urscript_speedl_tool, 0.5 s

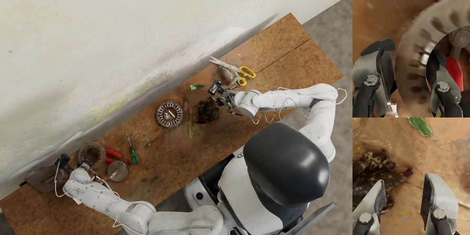R 201 1334 333, -52 78 35, 56 0 83, 39. L -463 1407 -7, -19 92 35, 61 -17 77, 31. Camera 1456, 0 99 16, 100 0 0

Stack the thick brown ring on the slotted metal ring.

speedl(in_tool([0.000, 0.001, 0.000, 0.00, 0.00, 0.00]), a=5) # right
rq_move(171) # right
speedl(in_tool([0.008, 0.003, -0.020, 0.00, 0.00, 0.00]), a=5) # left
rq_move(255) # left
